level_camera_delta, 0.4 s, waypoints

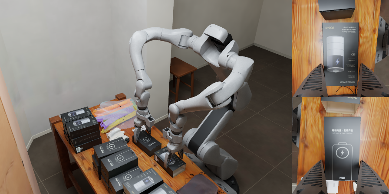R -22 1300 1431, 0 100 0, -75 0 -66, 111. L 166 1294 1207, 0 100 0, 80 0 60, 110. Base. Head 0 49. Camera 1353, 0 56 83, 100 0 0

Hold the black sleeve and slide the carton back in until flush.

R500500499500500500501 L499501499500500500493 B500500500 E500500
